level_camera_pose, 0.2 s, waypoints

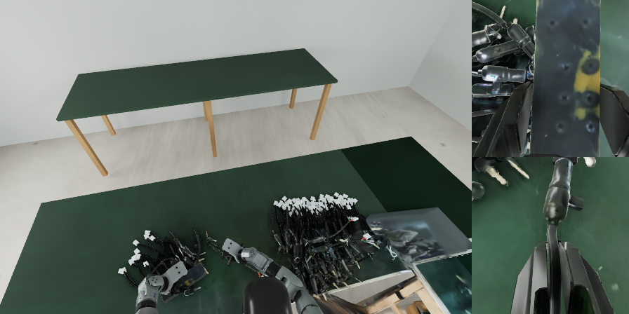R -65 1066 401, -68 66 32, 43 1 90, 7. L -220 989 267, 48 82 31, 56 -2 -83, 50. Camera 1102, -1 73 68, 100 2 0
R484767350432566532543501590007 L445747317548582531556498417050

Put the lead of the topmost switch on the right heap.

R483760350430564532543501590000 L445747317548582531556498417007
